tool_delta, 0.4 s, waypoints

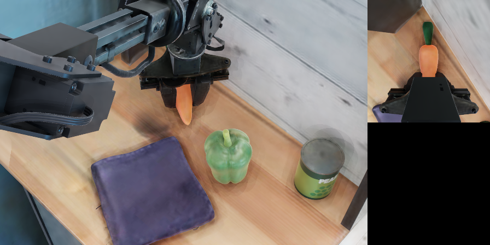R -1 526 427, -3 99 12, 99 1 16, 20. Camera 549, 0 81 59, 100 0 0

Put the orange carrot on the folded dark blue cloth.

R489492469498501501480
